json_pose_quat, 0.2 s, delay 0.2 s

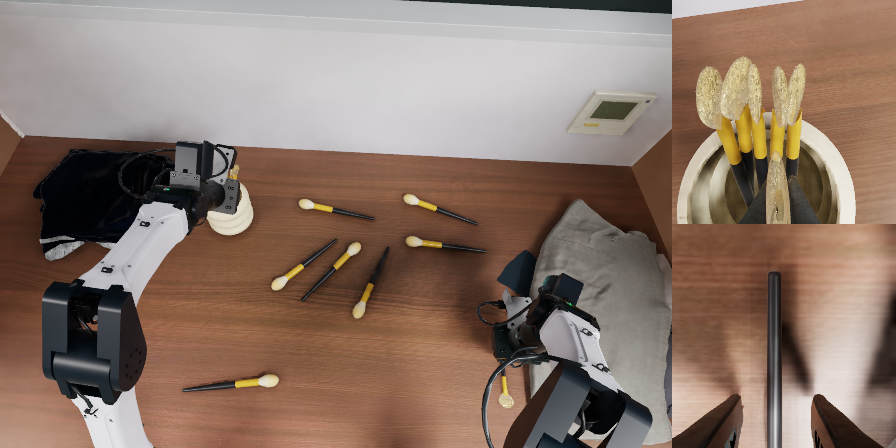R 269 -397 22, 4 0 -100, -2 -100 0, 33. L 551 197 125, 63 -7 -78, -14 -99 -3, 6. Camera 65 -45 903, 47 0 -88, 5 -100 2
{"right": {"position": [0.269, -0.397, 0.022], "rotation": [0.000, -1.000, 0.011, -0.018], "gripper": 0.033}, "left": {"position": [0.551, 0.197, 0.125], "rotation": [0.011, 0.940, -0.069, 0.334], "gripper": 0.006}}

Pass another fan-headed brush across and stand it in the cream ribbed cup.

{"right": {"position": [0.256, -0.395, 0.012], "rotation": [0.003, -1.000, 0.012, 0.001], "gripper": 0.034}, "left": {"position": [0.548, 0.193, 0.128], "rotation": [0.009, 0.938, -0.079, 0.338], "gripper": 0.000}}
